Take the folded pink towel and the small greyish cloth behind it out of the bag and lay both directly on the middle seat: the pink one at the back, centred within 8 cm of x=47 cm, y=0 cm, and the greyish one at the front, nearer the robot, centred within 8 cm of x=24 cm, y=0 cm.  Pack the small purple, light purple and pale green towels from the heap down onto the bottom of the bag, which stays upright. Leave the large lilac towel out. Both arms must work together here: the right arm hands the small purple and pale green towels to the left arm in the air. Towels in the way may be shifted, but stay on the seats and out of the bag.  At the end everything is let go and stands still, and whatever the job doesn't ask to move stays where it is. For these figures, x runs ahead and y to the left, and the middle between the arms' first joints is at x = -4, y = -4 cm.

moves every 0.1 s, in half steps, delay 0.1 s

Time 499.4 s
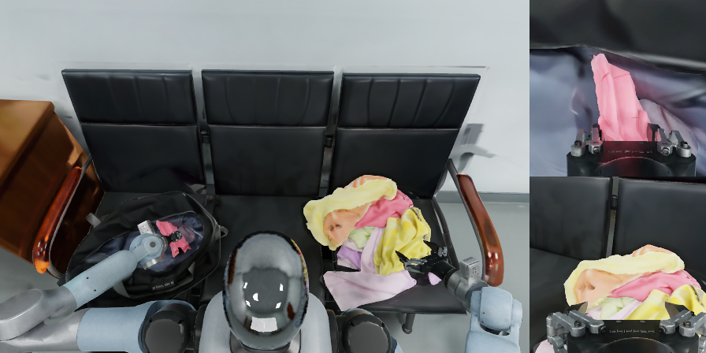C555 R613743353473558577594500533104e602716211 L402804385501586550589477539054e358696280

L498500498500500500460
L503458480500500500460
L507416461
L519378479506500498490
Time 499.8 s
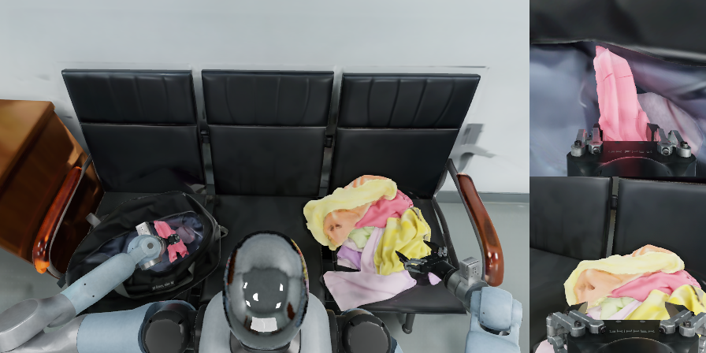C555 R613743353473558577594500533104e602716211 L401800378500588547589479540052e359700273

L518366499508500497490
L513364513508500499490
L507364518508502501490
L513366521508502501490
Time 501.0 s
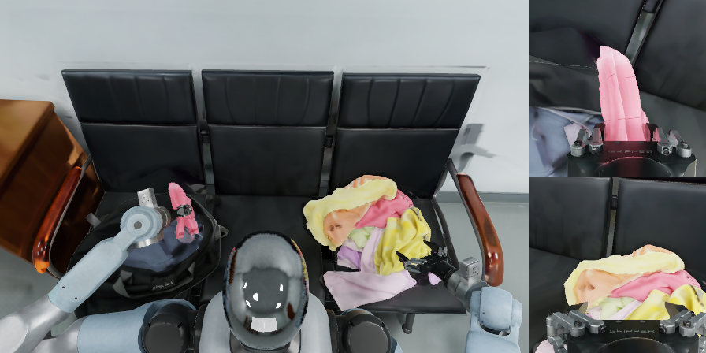C555 R613743353473558577594500533104e602716211 L430742388514579559596474512051e359697279

L597426537518528503490
L558452524512516501490
L517476511506504500490
L500490504
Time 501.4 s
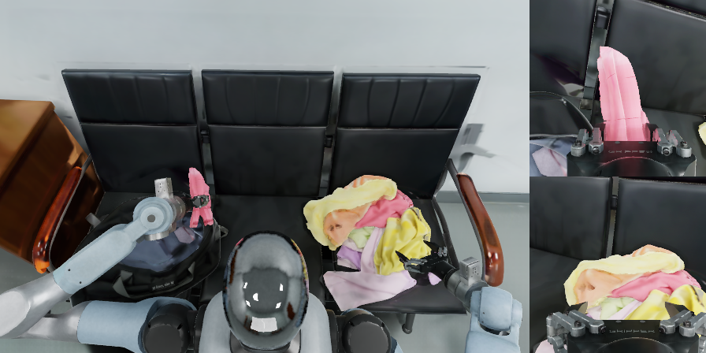C555 R613743353473558577594500533104e602716211 L442734392520575563597475499051e359691288

L500490504
L502490504
L502490504
L500492502
L500496502
hold
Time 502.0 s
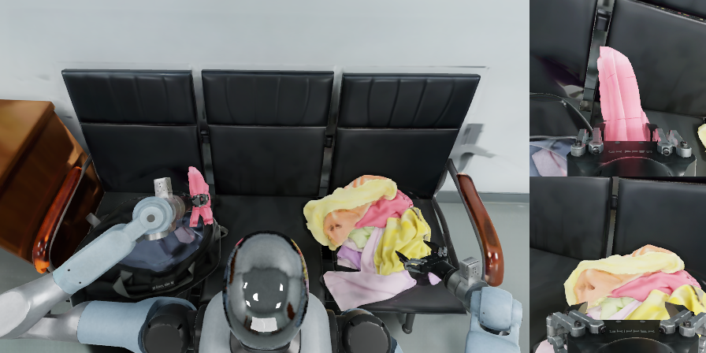C555 R613743353473558577594500533104e602716211 L442733392520575563597475499051e359691288

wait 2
L506502504500502500490e500496504
L519512515498506500490e502484524
L534530530494510498490e507466550
L549554543490514499490e513452575
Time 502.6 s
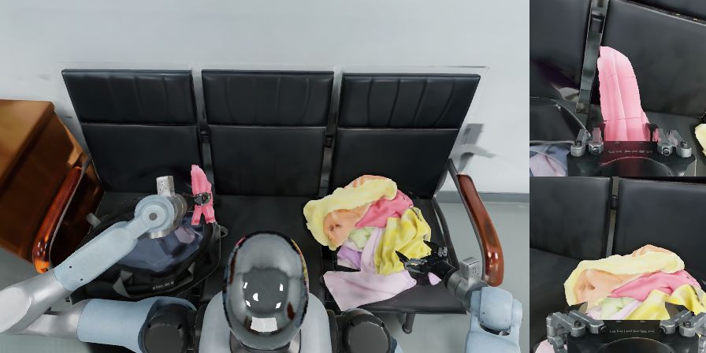C555 R613743353473558577594500533104e602716211 L447735396524575562596474495050e360687294

L562572552488518501490e525444597
L574590553486520503490e538442616
L582608553486522503490e553446629
L587624546486526505490e569452634
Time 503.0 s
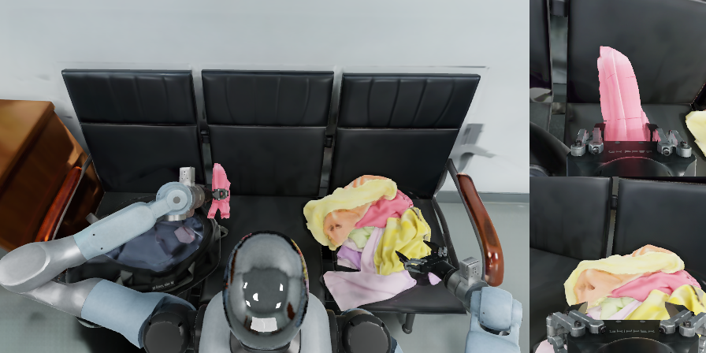C555 R613743353473558577594500533104e602716211 L461747405531578554595473483050e365678311

L585634536486530507490e583462635
L586636526489532509490e595474630
L581636514491530509490e602488619
L576628501491532509490e603498605
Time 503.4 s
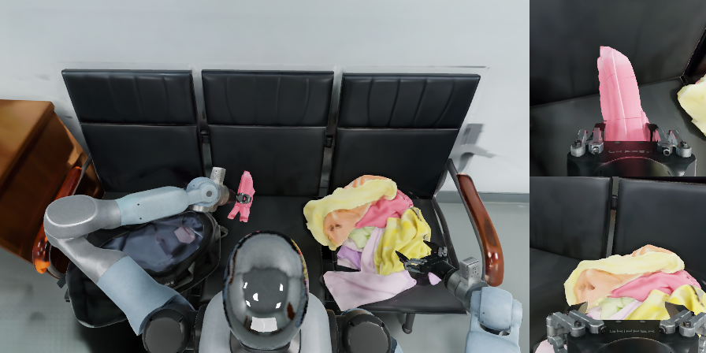C555 R613743353473558577594500533104e602716211 L483775412540583539589475461050e384670339

L564614492493530509490e596506586
L553594490494526506490e585510566
L539572489496520504490e565510548
L520546495498512504490e540508527
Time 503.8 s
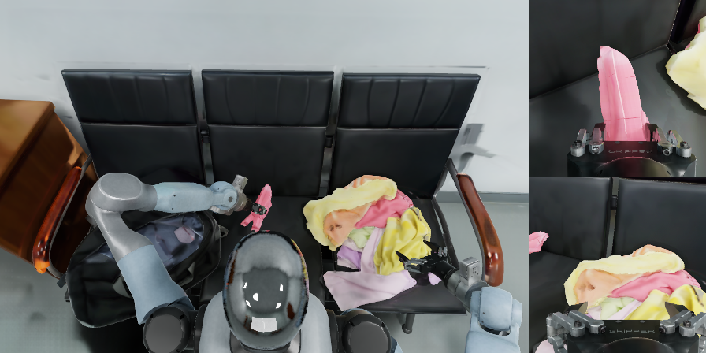C555 R613743353473558577594500533104e602716211 L495791410543586528581476447050e399670353

L504522498e517504511
L498508498
L498506498
L498504498
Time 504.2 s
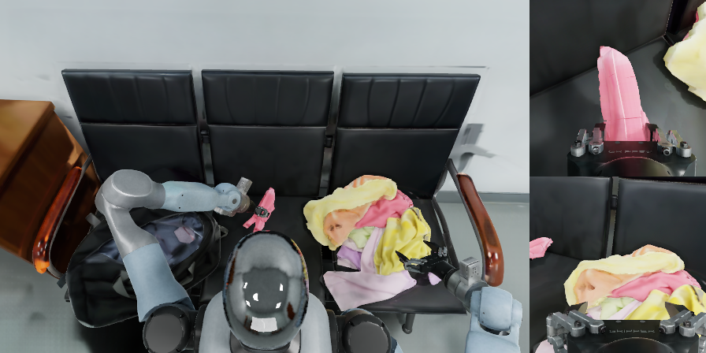C555 R613743353473558577594500533104e602716211 L496795410543586526580477444050e404672356

L498504498
L498504498
L500504498
hold
L500532498
L498558500
L496548494498498500540
L498518498498498500540
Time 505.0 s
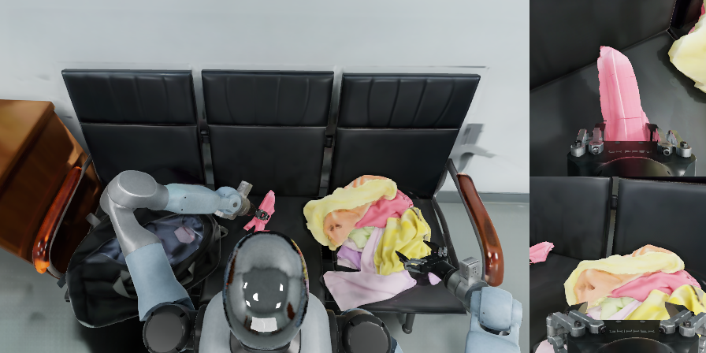C555 R613743353473558577594500533104e602716211 L496803409543587526580477444054e405675357

L502498504500500500538
L500496502500500500519
L502496500500500500506
hold
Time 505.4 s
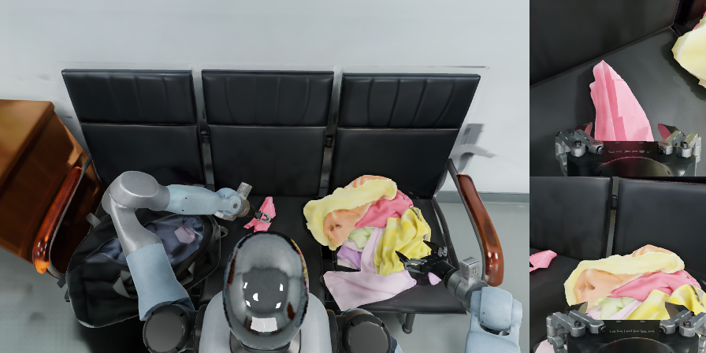C555 R613743353473558577594500533104e602716211 L496803409543587526580477445092e405675357

L499454492
L499412486
L503384486
L503386482
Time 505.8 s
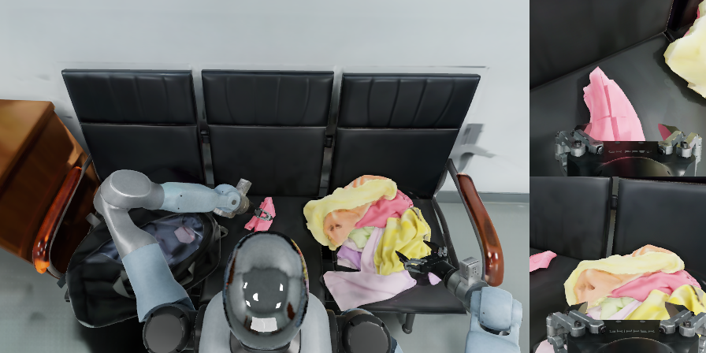C555 R613743353473558577594500533104e602716211 L496792407543587525580477445093e402669354

L481394479502498500463
L463398481502494500463
L436416478500490500472
L422430475500486502491e444454418
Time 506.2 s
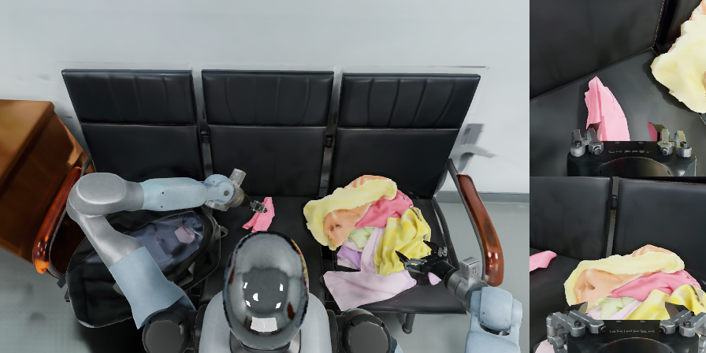C555 R613743353473558577594500533104e602716211 L489770403542587527582477448057e392657340

L410440474500484502500e446458412
L410440474500486502500
L408442474500484502500
L412440476500484502500
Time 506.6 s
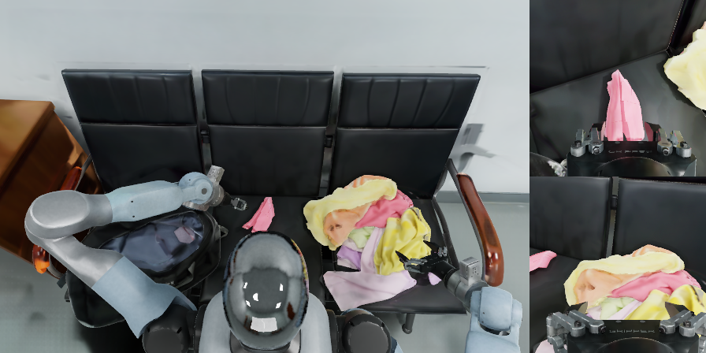C555 R613743353473558577594500533104e602716211 L470758398537588531588478458057e381652322

L414440474500486502500e459486397
L412440478502484502500e467484396
L410440476502484502500
L410440476500484500500
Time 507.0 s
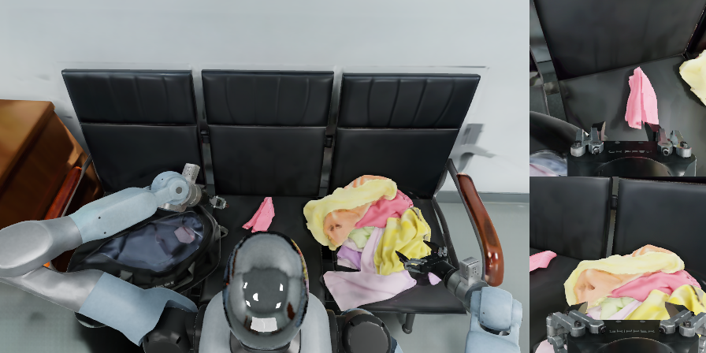C555 R613743353473558577594500533104e602716211 L455748393533588534592479466057e374649305

L412438478500484500500e533420395
L404436481502484504500e569382397
L433462491502488504500
L470488500502494502500
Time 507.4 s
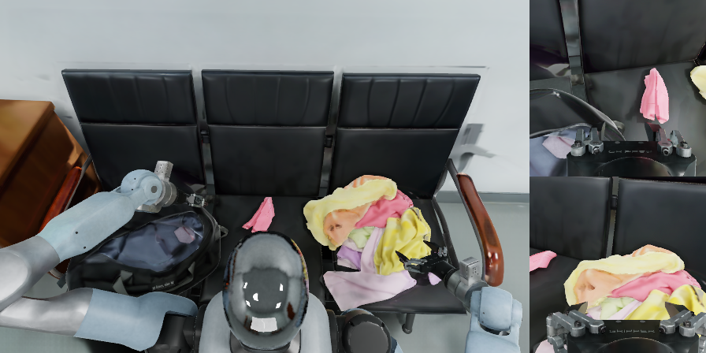C555 R613743353473558577594500533104e602716211 L437736389528588538595480476057e378638286

hold
hold
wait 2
L494506502500498500500e494506500
L481520511504490498500e480524501
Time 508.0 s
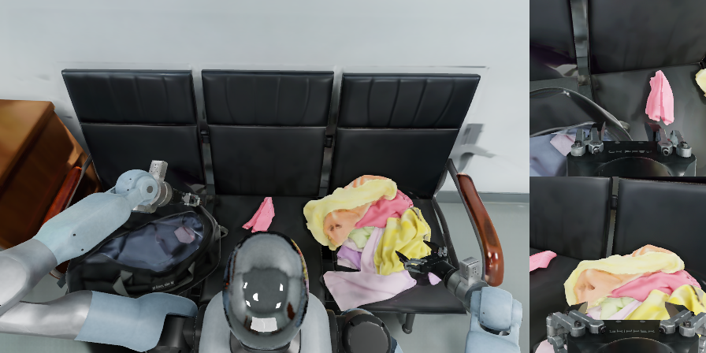C555 R613743353473558577594500533104e602716211 L436736389528588538595480476057e378638284

L461544521506480498500e462548501
L447570520504470496500e448574502
L443590512502464494500e442594502
L446610496497460492500e442608500
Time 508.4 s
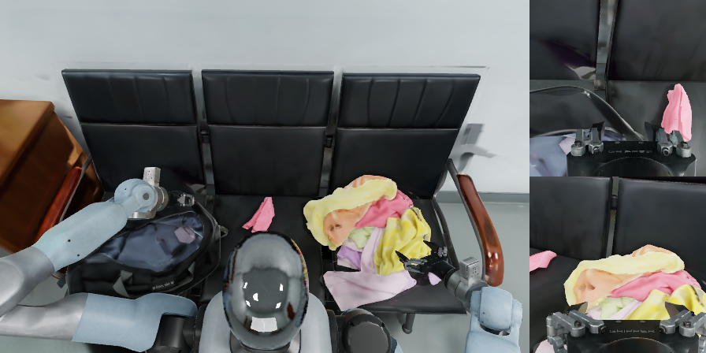C555 R613743353473558577594500533104e602716211 L426748394521586547598478495057e370651284

L455620481493458492500e448616502
L468622466489458493500e458618501
L485616453485462493500e468612502
L498602446486468495500e478598502
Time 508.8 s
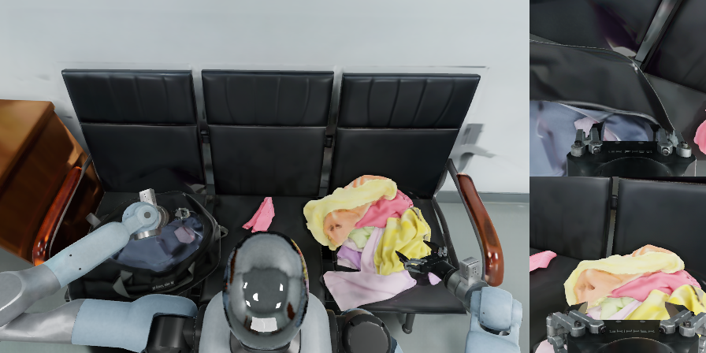C555 R613743353473558577594500533104e602716211 L418772388510588547593475526057e361672285

L505578452486476497500e488578501
L508548467490486497500e494548500
L505520488496496498500e498518500
L500506494
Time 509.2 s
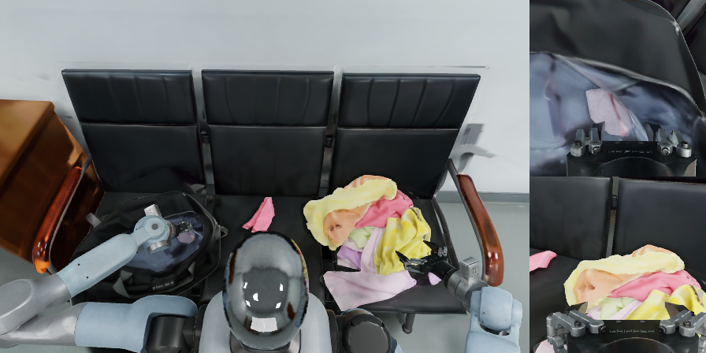C555 R613743353473558577594500533104e602716211 L418783382507590542589475538057e359684285

hold
hold
hold
hold
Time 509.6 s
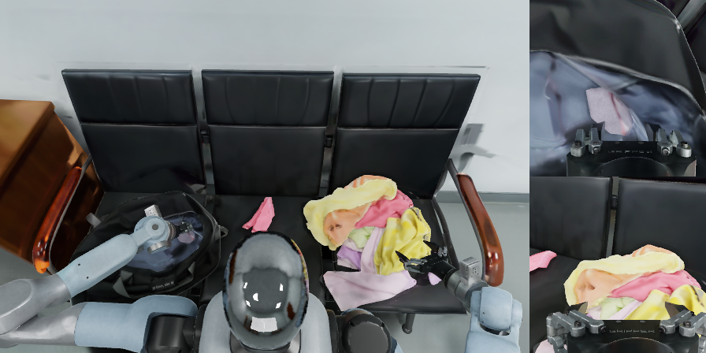C555 R613743353473558577594500533104e602716211 L418783382507590542589476538057e359686285

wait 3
L502530506500504500500
L503560512500510500500
L503576512498512498500
L499574516
L501574520
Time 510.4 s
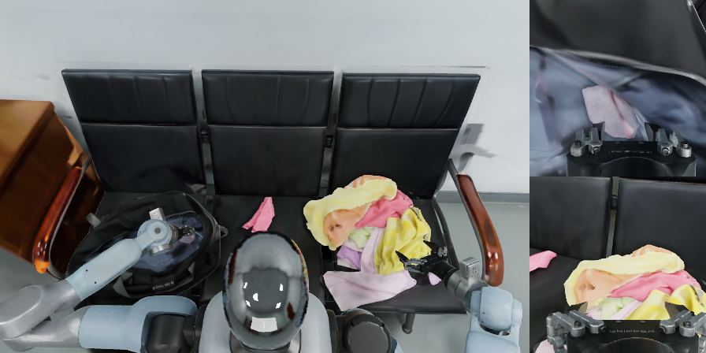C555 R613743353473558577594500533104e602716211 L419795385510590542592476531057e359702284

L505574520
L501540516500498498460
L498512506500498500460
L496496506502500500460
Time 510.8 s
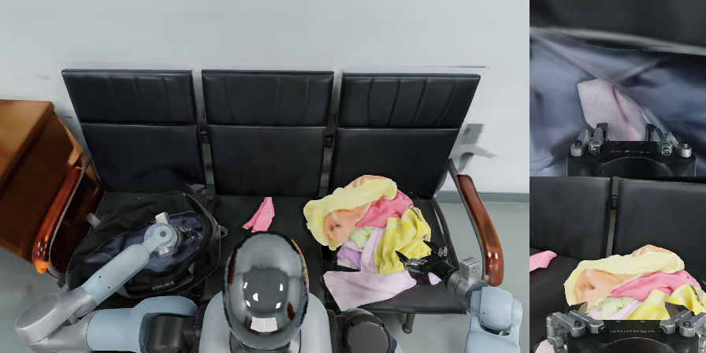C555 R613743353473558577594500533104e602716211 L420805386510591541592475532037e361715284

L498496504500500500473
L498496502500500500483
L498496504500500500485
L500496504500500500485
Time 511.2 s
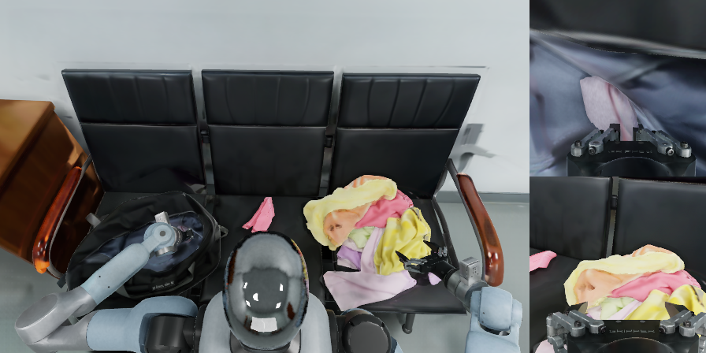C555 R613743353473558577594500533104e602716211 L420805387510591541592475531016e361714284

L498498502500500500485e496488506
L485462479e482404499
L467428456
L469402458
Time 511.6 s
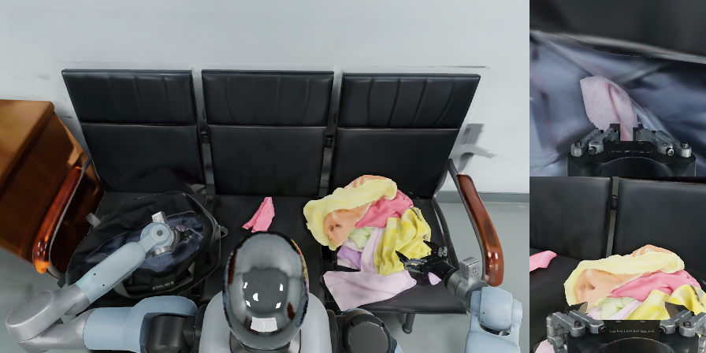C555 R613743353473558577594500533104e602716211 L418800385511590541591474532016e360703284

L481402459
L492398470
L499390486
L516388493
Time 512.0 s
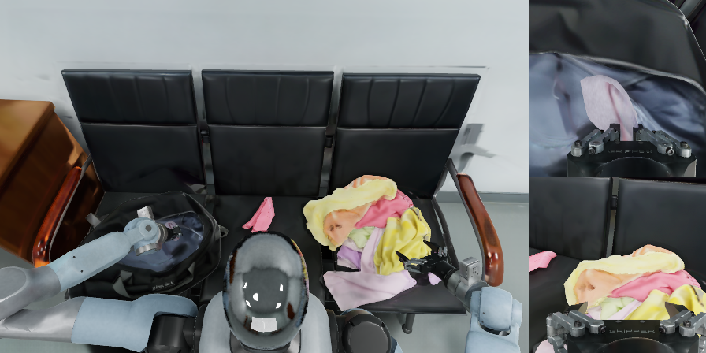C555 R613743353473558577594500533104e602716211 L415776378511591540591475532016e364661283

L524390494e525450452
L537412491506516504490e517472455
L548430493508532503490
L559446486506536502490
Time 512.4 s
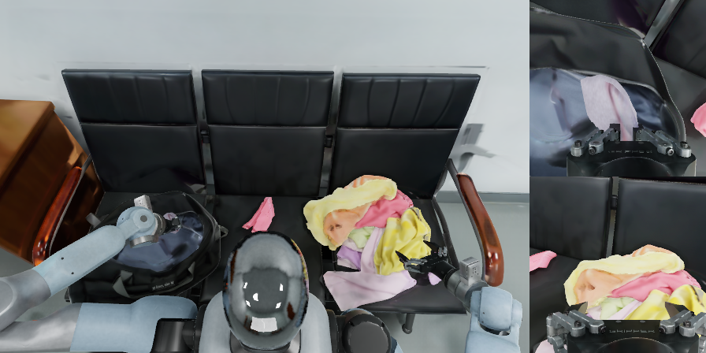C555 R613743353473558577594500533104e602716211 L422759376514590540595476521016e369652276

L565450487508534501490
L571452483508536501490
L571452481508536501490e521466491
L569452483508536501490e528454496
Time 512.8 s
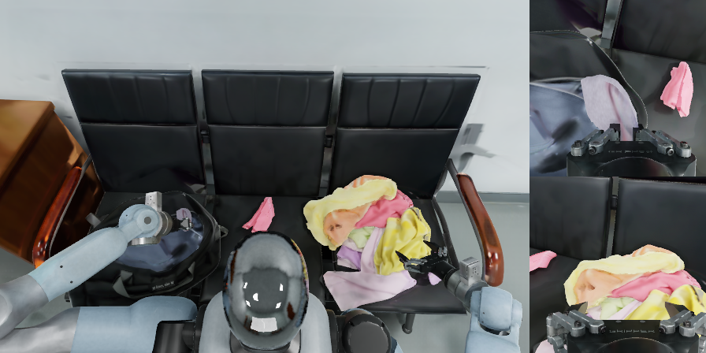C555 R613743353473558577594500533104e602716211 L436749373524588541597476495015e370650273

L565458480504536504490
L567460481504536504490
L569456483506536502490e522466506
L573456481506538502490e530454506
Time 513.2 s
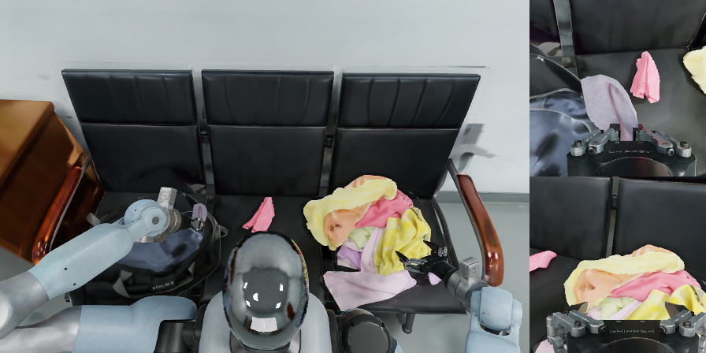C555 R613743353473558577594500533104e602716211 L450740370533587537592478468015e374644274

L565458481506536504490
L539476489504520502490
L510492499e510486501
Le512486497
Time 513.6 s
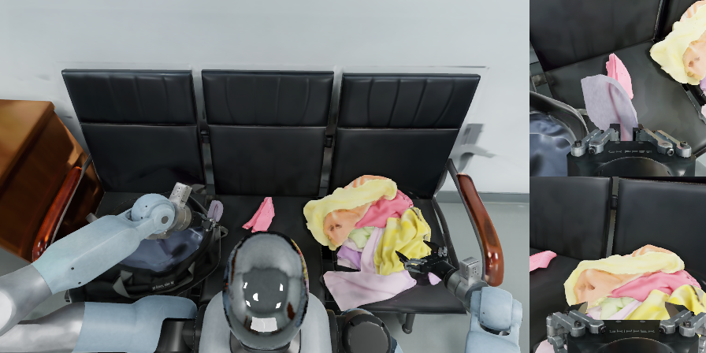C555 R613743353473558577594500533104e602716211 L459734367537586534586481453015e376640275

hold
hold
hold
L500504502e504494504
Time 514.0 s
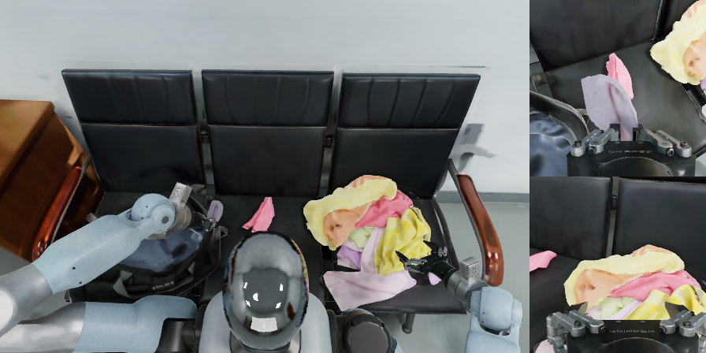C555 R613743353473558577594500533104e602716211 L458735367537586534586481453015e378638275

L499512508500498502490e513482515
L499528516498496506490e526468534
L500542522499494510490e538454558
L504558524499496514490e551448577
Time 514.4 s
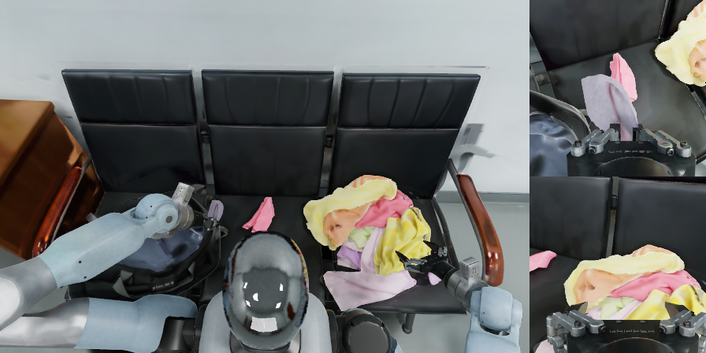C555 R613743353473558577594500533104e602716211 L458738370534587535588483455015e381634280

L509572521499498516490e565448598
L521586515497500514490e574454619
L532600502495502514490e586468636
L545612489493506513490e593488650
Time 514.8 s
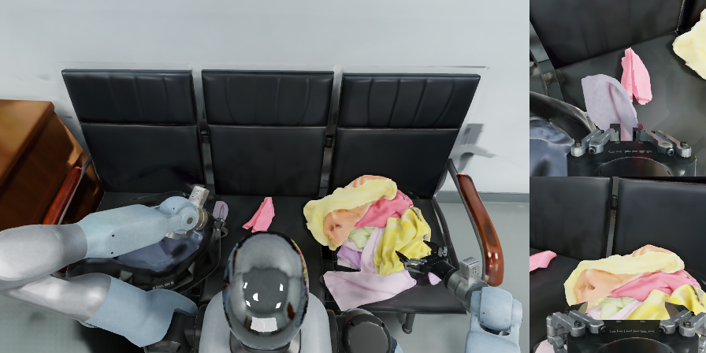C555 R613743353473558577594500533104e602716211 L461752375525590537590493458015e395625300

L560620472493510511490e597510658
L569624453490512507490e601532657
L580622432488514503490e600552647
L581614420488512499490e595568634
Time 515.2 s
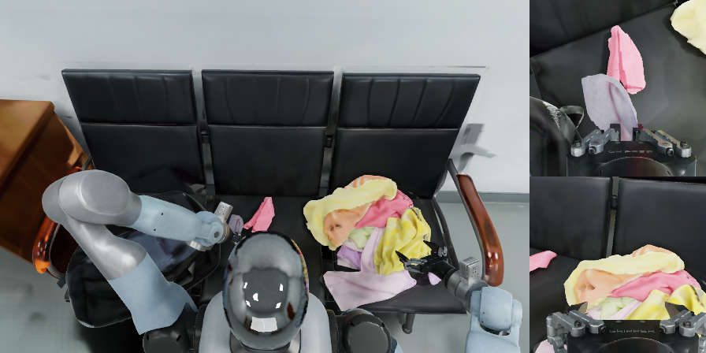C555 R613743353473558577594500533104e602716211 L473775371521592532588496453015e414627329

L582602410488512497490e588578616
L574586407486510495490e579580595
L564568413488508495490e565572572
L547548433492506497490e550558551
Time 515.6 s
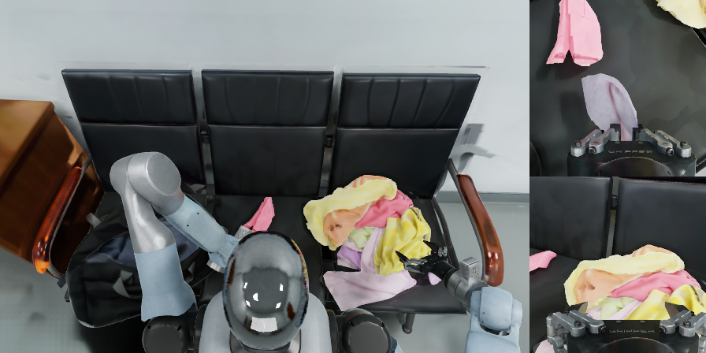C555 R613743353473558577594500533104e602716211 L488793355526594524584490447015e430641350

L531528454494504496490e530536528
L513512479e513514511
L504502494
L500500498
